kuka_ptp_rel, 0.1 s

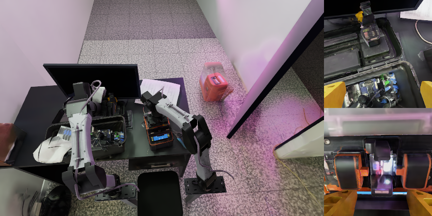R joints 36 114 99 -74 1 26, 311 -3 109, 2 0 -100, 18 -98 0, 52. L joints 10 80 88 -65 11 15, 338 262 270, 56 -8 -83, -14 -99 0, 79. Camera -151 -8 973, 56 -2 -83, -6 -100 -1

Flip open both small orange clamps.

R: PTP_REL {A1 -0.03, A2 0.49, A3 0.82, A4 -0.21, A5 0.00, A6 -0.05}
R: GRIP(51.3)
L: GRIP(79.9)
